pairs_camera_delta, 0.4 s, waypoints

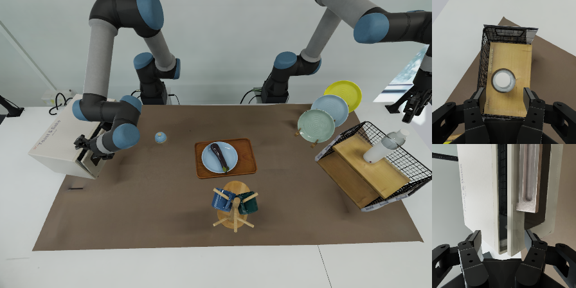R -519 29 793, -82 20 54, 55 55 63, 60. L 657 -98 659, 17 76 62, -84 44 -31, 52. Camera 901, 2 -56 -83

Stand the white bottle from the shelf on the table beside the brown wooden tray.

R: position x=+10 y=-32 z=-51 rotation rx=+0.2 ry=-0.1 rz=+0.0 grip=+1 | L: position x=+0 y=+0 z=+0 rotation rx=-0.1 ry=+0.0 rz=-0.1 grip=+1
